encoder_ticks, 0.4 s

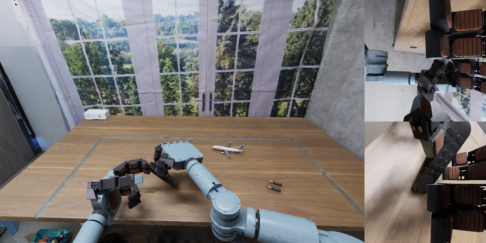R joints 151 -105 6 58 -33 -43 -75, 507 78 85, -11 33 -94, -99 -8 9, 22, tips -67 -80 100, -82 -127 117, -48 -112 104, -14 -82 62, 5 -92 53. L joints -107 -74 -38 126 45 -68 32, 430 121 140, 3 -98 17, 91 -4 -41, 69, tips -75 69 111, -86 148 115, -63 160 113, -12 82 61, 8 92 52. Torso joints 82. Base. Camera 50 0 526, 88 1 -47, 1 -100 0
3764,857,2119,2706,1676,1557,1200,22,-67,-80,100,-82,-127,117,-48,-112,104,-14,-82,62,5,-92,53,834,1205,1619,3485,2565,1272,2412,69,-75,69,111,-86,148,115,-63,160,113,-12,82,61,8,92,52,82,0,0,2048

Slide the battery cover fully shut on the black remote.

3833,753,2059,2496,1752,1695,1073,8,-65,-82,96,-69,-100,104,-46,-108,102,-14,-82,62,5,-92,53,815,1209,1639,3479,2568,1254,2395,73,-75,69,111,-86,148,115,-64,163,113,-12,82,61,8,92,53,82,0,0,2049
